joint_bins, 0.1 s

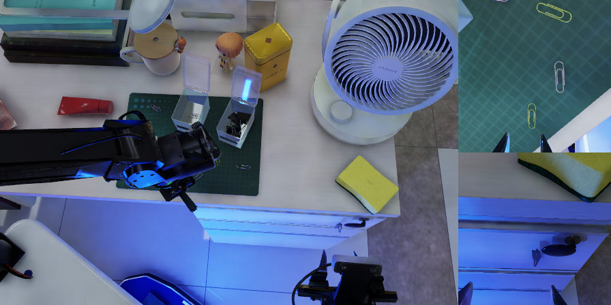R joints -2 115 23 60 -28 -15, 367 -227 -13, 74 45 -50, 51 -86 -2, 53. L joints -37 109 77 -53 -15 -16, 310 116 50, 20 15 -97, -33 -92 -21, 22. Camera 219 -117 735, 26 23 -94, 57 -82 -5

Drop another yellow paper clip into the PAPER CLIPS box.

128 128 128 128 128 128 154 128 128 128 128 128 128 63
